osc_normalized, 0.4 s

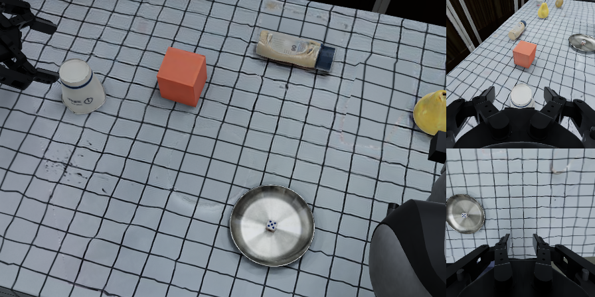R 359 -222 172, 0 0 -100, -3 -100 0, 40. L 532 370 133, 34 -67 -66, -91 -42 -3, 85. Camera 124 -24 844, 41 11 -91, 27 -96 0

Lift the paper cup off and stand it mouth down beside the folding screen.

[0.000, 0.000, 0.000, 0.000, 0.000, 0.000, 0.07, -0.006, 0.001, -0.004, 0.003, 0.004, 0.003, -0.99]
